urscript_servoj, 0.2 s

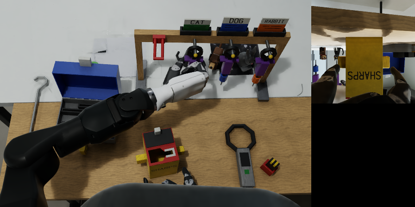R joints -34 -36 79 -27 -129 2 7, 312 12 57, 90 28 -33, -29 96 0, 86, tips 5 84 162, 3 185 171, 0 109 113, -18 110 112, -34 114 112. L joints -62 24 -67 16 123 2 7, 580 -38 171, 96 -14 -23, -16 -99 -3, 39, tips 15 88 167, 17 149 174, 13 100 115, 31 105 113, 47 106 109. Camera 103 25 872, 45 3 -89, 7 -100 0
servoj([-0.5940, -0.6210, 1.3761, -0.4760, -2.2496, 0.0344, 0.1208]) # right
rq_move(28) # right
set_thumb([0.005, 0.084, 0.162]) # right
set_index([0.003, 0.185, 0.171]) # right
set_middle([0.000, 0.109, 0.113]) # right
set_ring([-0.018, 0.110, 0.112]) # right
set_little([-0.034, 0.114, 0.112]) # right
servoj([-1.0899, 0.4225, -1.1681, 0.2820, 2.1510, 0.0372, 0.1307]) # left
rq_move(152) # left
set_thumb([0.015, 0.088, 0.167]) # left
set_index([0.017, 0.149, 0.174]) # left
set_middle([0.013, 0.100, 0.115]) # left
set_ring([0.031, 0.105, 0.113]) # left
set_little([0.047, 0.106, 0.109]) # left

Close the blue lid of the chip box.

rq_move(15) # right
set_index([0.003, 0.185, 0.172]) # right
servoj([-1.0527, 0.4716, -1.1717, 0.1198, 2.1574, -0.0022, 0.0274]) # left
rq_move(133) # left
set_thumb([0.015, 0.089, 0.167]) # left
